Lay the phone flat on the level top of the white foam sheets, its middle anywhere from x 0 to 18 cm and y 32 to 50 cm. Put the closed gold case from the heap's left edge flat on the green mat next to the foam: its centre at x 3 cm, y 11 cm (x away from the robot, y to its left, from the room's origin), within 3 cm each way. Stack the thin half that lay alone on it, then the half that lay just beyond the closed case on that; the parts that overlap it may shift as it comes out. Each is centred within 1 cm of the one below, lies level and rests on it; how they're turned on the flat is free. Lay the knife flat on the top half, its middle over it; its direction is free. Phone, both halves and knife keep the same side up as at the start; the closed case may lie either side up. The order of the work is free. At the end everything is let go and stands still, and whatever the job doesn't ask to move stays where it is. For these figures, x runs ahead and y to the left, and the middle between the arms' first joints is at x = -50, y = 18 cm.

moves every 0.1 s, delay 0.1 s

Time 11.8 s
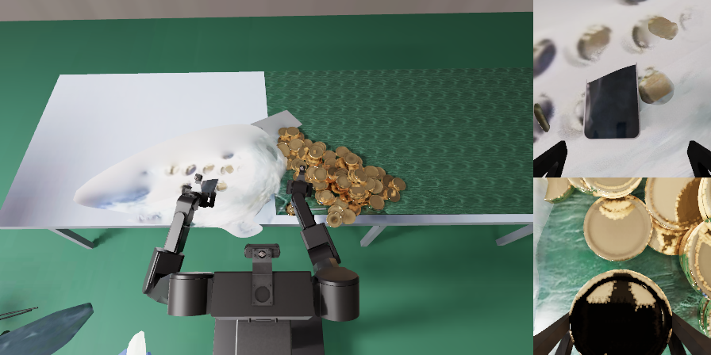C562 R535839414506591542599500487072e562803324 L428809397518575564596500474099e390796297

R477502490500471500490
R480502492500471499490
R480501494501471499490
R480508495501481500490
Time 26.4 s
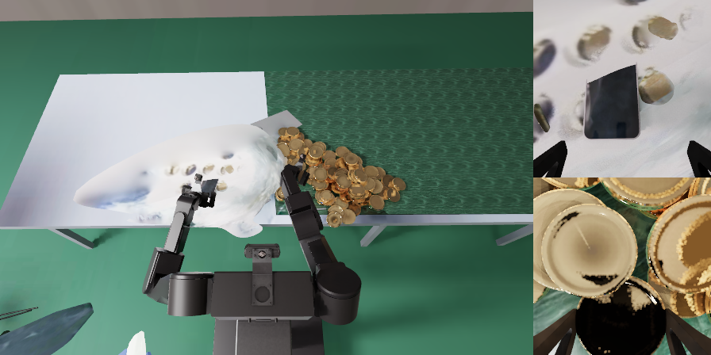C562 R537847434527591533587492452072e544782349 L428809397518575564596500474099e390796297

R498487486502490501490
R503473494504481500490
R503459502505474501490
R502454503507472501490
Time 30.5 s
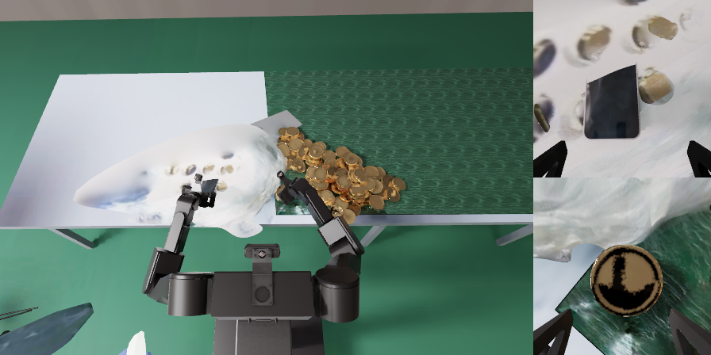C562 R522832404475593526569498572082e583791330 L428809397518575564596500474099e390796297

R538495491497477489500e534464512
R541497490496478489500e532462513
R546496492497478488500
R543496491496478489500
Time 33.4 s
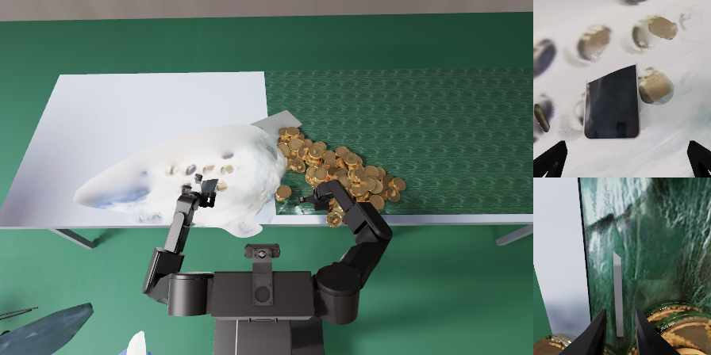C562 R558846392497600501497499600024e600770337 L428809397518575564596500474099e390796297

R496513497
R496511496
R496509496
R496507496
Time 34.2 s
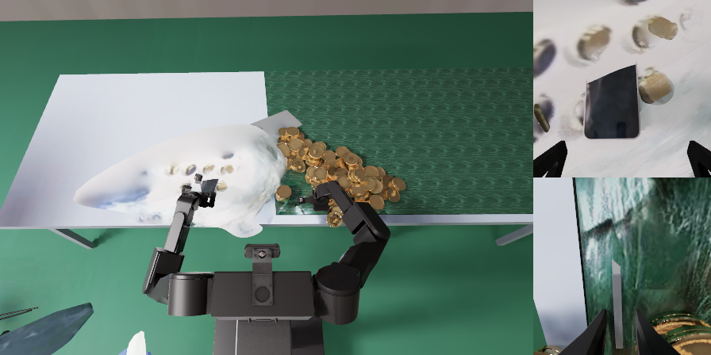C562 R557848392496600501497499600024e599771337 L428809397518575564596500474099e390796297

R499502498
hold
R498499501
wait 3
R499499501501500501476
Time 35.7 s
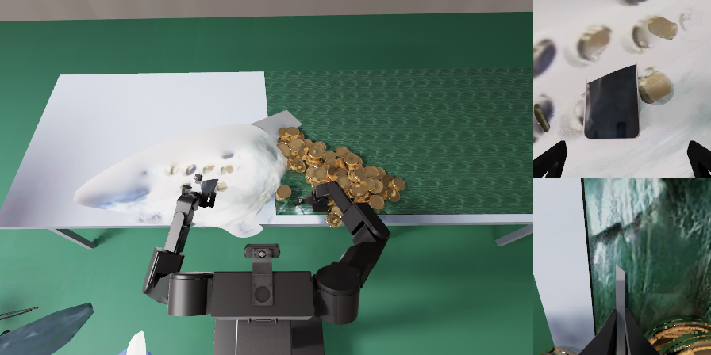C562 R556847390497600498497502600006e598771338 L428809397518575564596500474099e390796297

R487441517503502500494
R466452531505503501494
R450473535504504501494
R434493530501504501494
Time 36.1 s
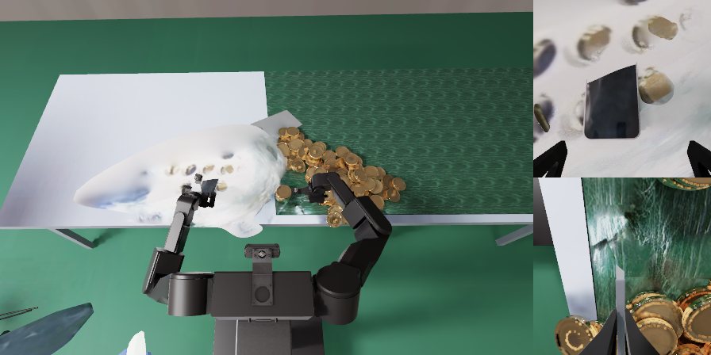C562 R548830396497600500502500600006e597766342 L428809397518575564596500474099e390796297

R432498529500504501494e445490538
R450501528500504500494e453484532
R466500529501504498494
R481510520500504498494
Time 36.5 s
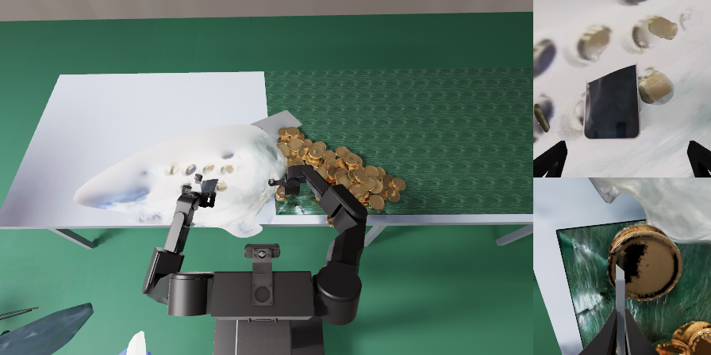C562 R523830406495600500506500600006e578764354 L428809397518575564596500474099e390796297

R488518511
R499517507
R503512506
R503505504
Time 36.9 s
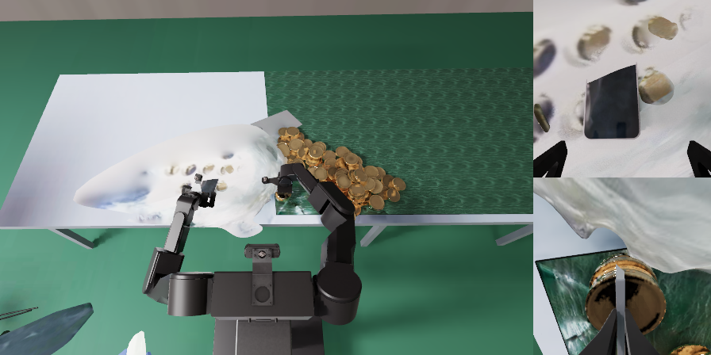C562 R517836409495600500508500600006e568764358 L428809397518575564596500474099e390796297

R502501503
R501498503
R501498503
R501498503
R500498503
R500498503
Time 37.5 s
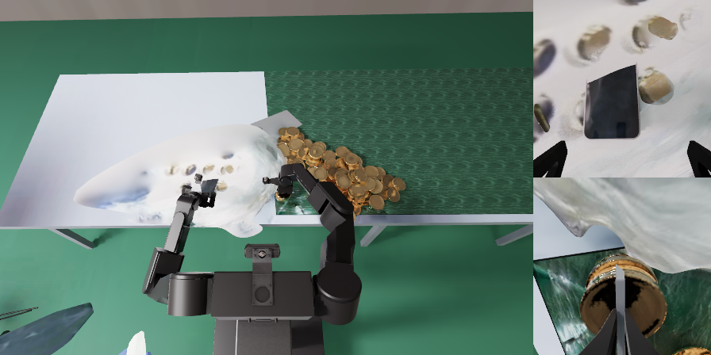C562 R518838410496600500509501600006e567764358 L428809397518575564596500474099e390796297

R500498502
R500498502
hold
hold
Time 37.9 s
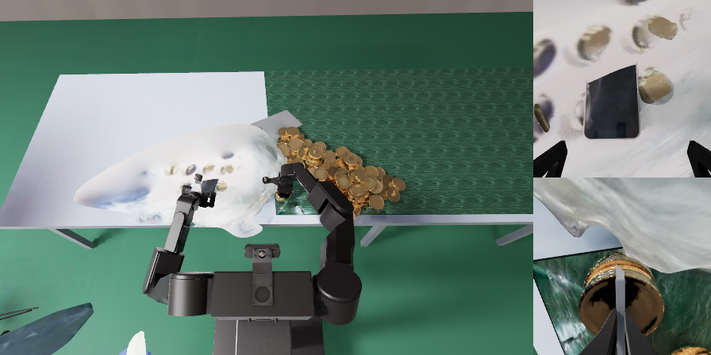C562 R518837410496600500509500600006e567764358 L428809397518575564596500474099e390796297

hold
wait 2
R500500500500500500530
R500500500500500500530
R500500500500500500524
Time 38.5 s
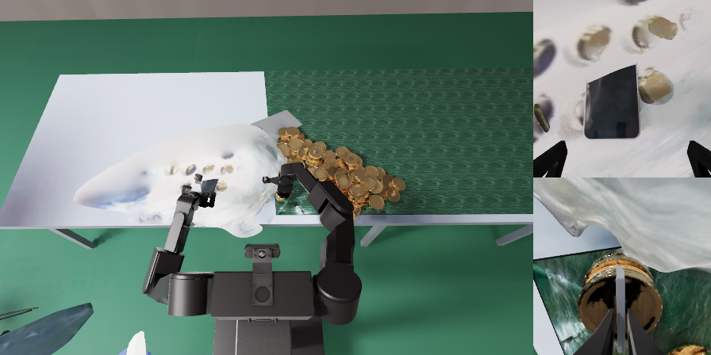C562 R518837411496600500509500600020e567764358 L428809397518575564596500474099e390796297

R500500500500500500506
hold
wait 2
R501489499
R502478499
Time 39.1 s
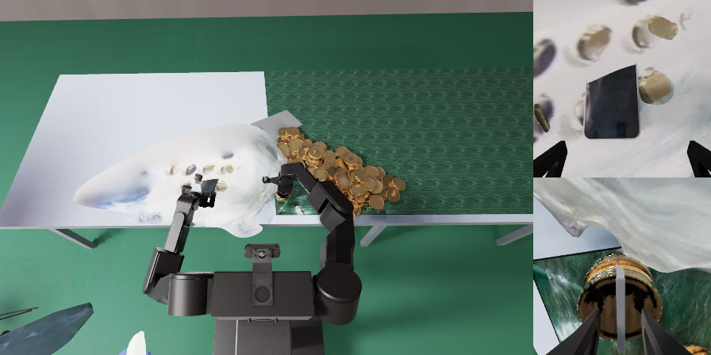C562 R518837410497600500509501600034e568763358 L428809397518575564596500474099e390796297

R507469495502504506500
R520465494504510509500
R536471486504514512500
R538482475502515514500e566504464
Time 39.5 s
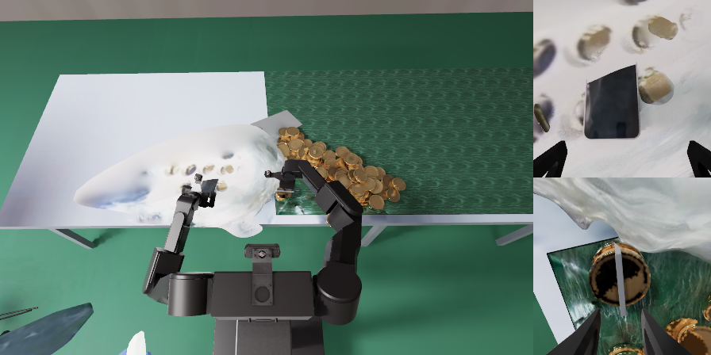C562 R521824410490599504519498598034e578763355 L428809397518575564596500474099e390796297

R529489474501511511500e553500469
R524489481502507506500
R508494487501503505500
R499501488
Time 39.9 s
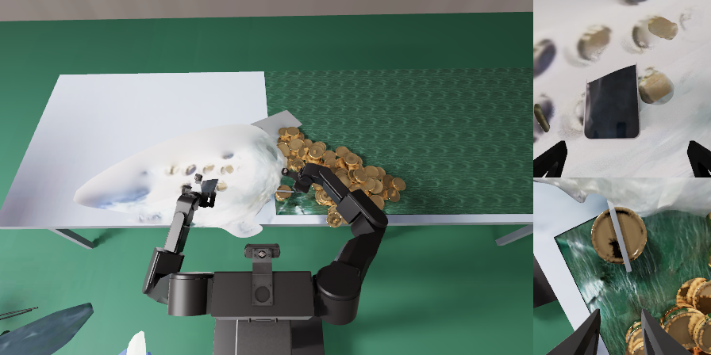C562 R533819405479597509535499594034e595762345 L428809397518575564596500474099e390796297

R500502494
R502500496
R502500496
R502501496
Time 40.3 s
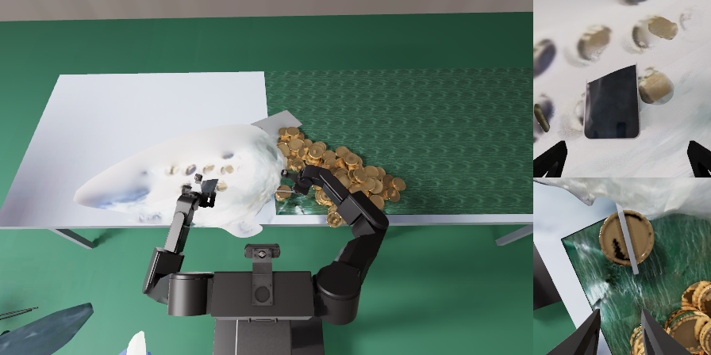C562 R532819403478597509534499594034e596763344 L428809397518575564596500474099e390796297

R503501497
R504502498
R502500499
hold
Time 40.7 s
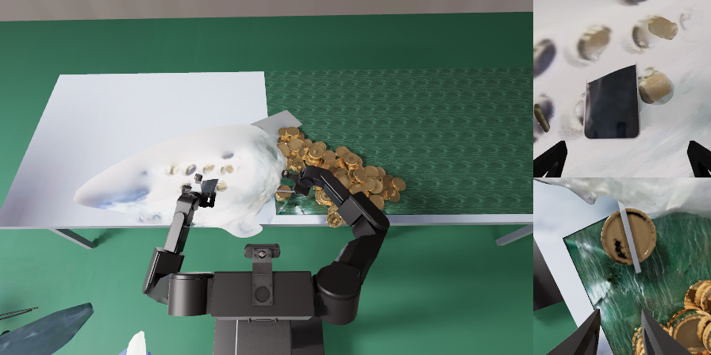C562 R532819403477597508534500594034e597764343 L428809397518575564596500474099e390796297

hold
hold
hold
hold
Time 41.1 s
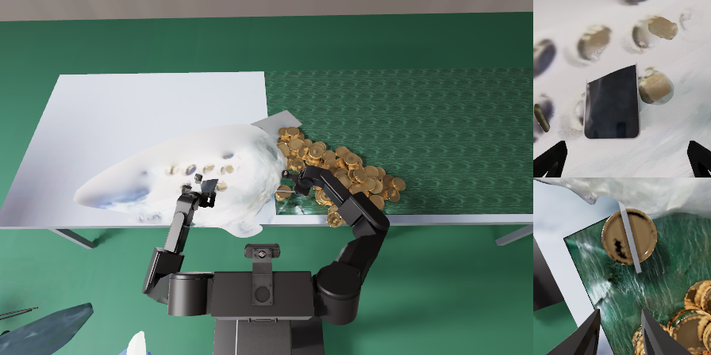C562 R532819402477597508534500594034e597764343 L428809397518575564596500474099e390796297

hold
hold
hold
hold
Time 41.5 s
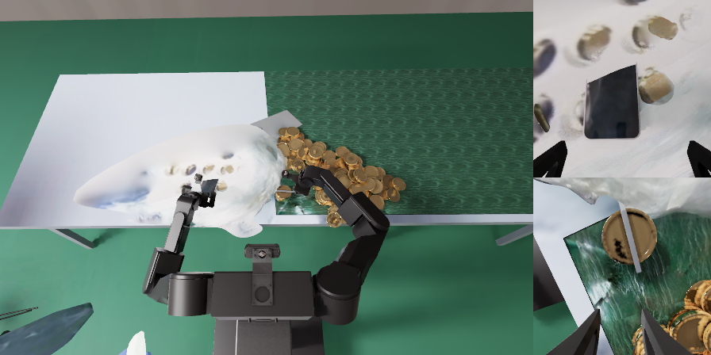C562 R532819402477597508534500594035e597764343 L428809397518575564596500474099e390796297

hold
hold
hold
hold
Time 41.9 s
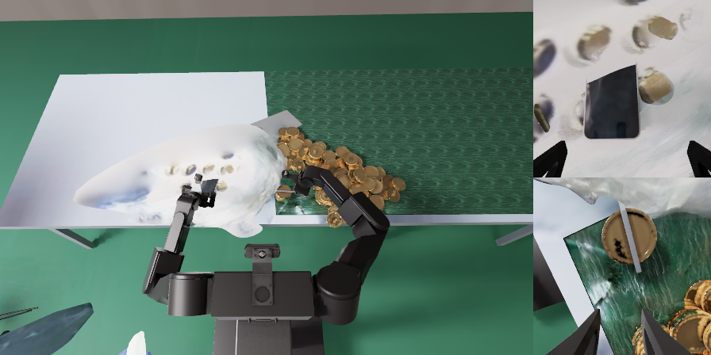C562 R532819402477597508534500594035e597764343 L428809397518575564596500474099e390796297

done
